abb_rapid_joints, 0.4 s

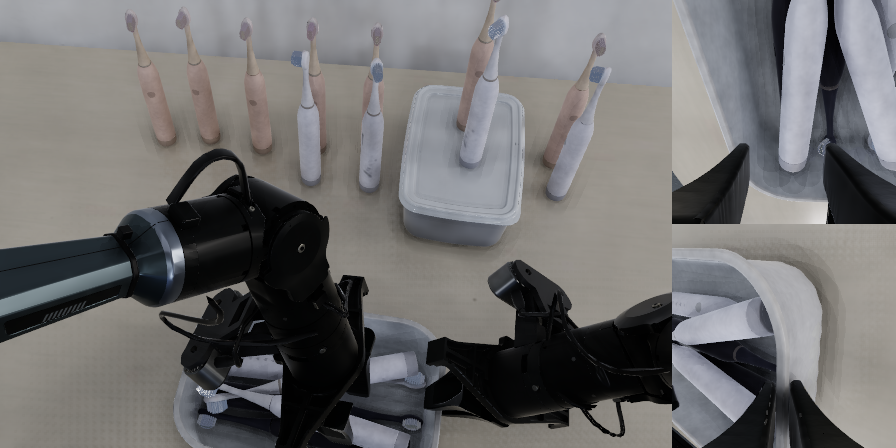R joints 11 98 -36 69 42 -43, 243 -116 66, 5 64 -77, -6 -77 -64, 6. L joints -47 111 -78 -21 57 -114, 214 -28 104, -17 -26 -95, 97 -23 -11, 42. Camera -3 -40 727, 54 5 -84, 9 -100 0
T_ROB_R: MoveAbsJ [10.7,98.5,-36.1,68.6,41.7,-43.2], vmax, fine, tool0;
T_ROB_R: g_MoveTo 6.5;
T_ROB_L: MoveAbsJ [-46.8,111.3,-77.6,-21.2,57.2,-114.2], vmax, fine, tool0;
T_ROB_L: g_MoveTo 41.6;

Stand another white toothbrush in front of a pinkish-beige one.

T_ROB_R: g_MoveTo 1.4;
T_ROB_L: MoveAbsJ [-45.8,109.5,-71.0,-23.3,49.3,-109.4], vmax, fine, tool0;
T_ROB_L: g_MoveTo 42.2;
